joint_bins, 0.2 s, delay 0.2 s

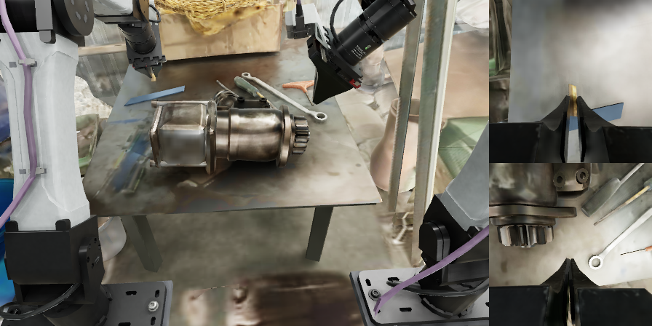R joints 5 94 68 -48 -38 -78, 333 -125 103, 17 63 -76, 99 -8 15, 0. L joints -2 128 97 -16 -6 -7, 564 226 48, 69 9 -72, 13 -99 0, 8. Camera -181 24 428, 73 -2 -69, -5 -100 -2

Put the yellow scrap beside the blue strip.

128 128 128 128 128 128 0 128 128 127 129 128 128 0
